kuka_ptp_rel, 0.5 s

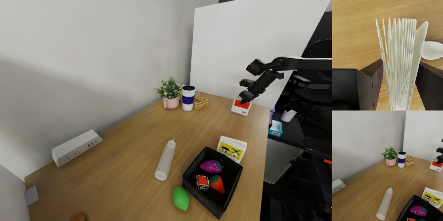R joints -23 136 130 -62 -3 -7, 507 -208 316, 36 -10 -93, -28 -96 0, 28. Camera 491 538 652, 54 -66 -53, -79 -61 -4

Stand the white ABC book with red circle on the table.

PTP_REL {A1 0.04, A2 -0.59, A3 -6.45, A4 5.84, A5 0.01, A6 0.04}
GRIP(19.9)
